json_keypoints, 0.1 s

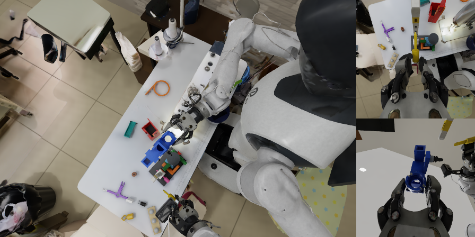R 306 257 402, 33 94 3, -92 33 -19, 53. L 172 444 301, 62 -15 -77, -22 -97 0, 14. Camera 237 308 1017, 12 -21 -97, -87 -50 0
{"right": {"points": [266.6, 143.7, 398.0, 340.0, 244.9, 408.8, 273.0, 268.9, 394.7]}, "left": {"points": [97.9, 462.0, 393.1, 168.6, 427.7, 300.9, 176.4, 461.2, 300.7]}}

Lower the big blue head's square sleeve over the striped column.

{"right": {"points": [237.3, 190.3, 364.0, 291.3, 296.0, 387.6, 261.6, 306.8, 385.9]}, "left": {"points": [97.9, 462.0, 393.1, 170.3, 434.7, 300.9, 174.8, 454.2, 300.8]}}
